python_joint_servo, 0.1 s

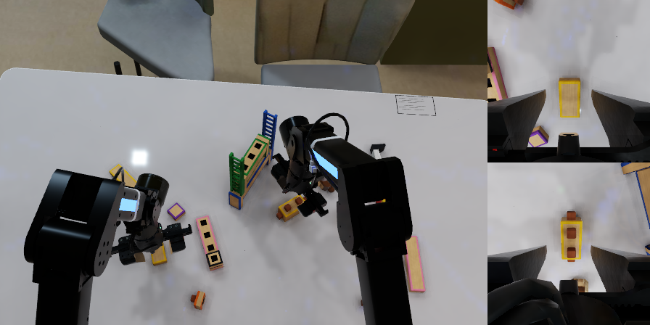R joints 12 147 109 -49 2 70, 459 -151 69, -2 2 -100, 86 50 -1, 58. L joints -14 134 70 -24 4 -26, 348 158 44, -3 -3 -100, -23 97 -2, 58. Camera 6 -11 1023, 50 -2 -86, -4 -100 1
right.servo_j([0.215, 2.557, 1.896, -0.864, 0.042, 1.222])
right.gripper.move(0.058)
left.servo_j([-0.240, 2.344, 1.226, -0.420, 0.073, -0.460])
left.gripper.move(0.058)

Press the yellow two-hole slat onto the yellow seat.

right.servo_j([0.215, 2.565, 1.898, -0.847, 0.057, 1.220])
right.gripper.move(0.059)
left.servo_j([-0.241, 2.348, 1.236, -0.412, 0.052, -0.464])
left.gripper.move(0.059)
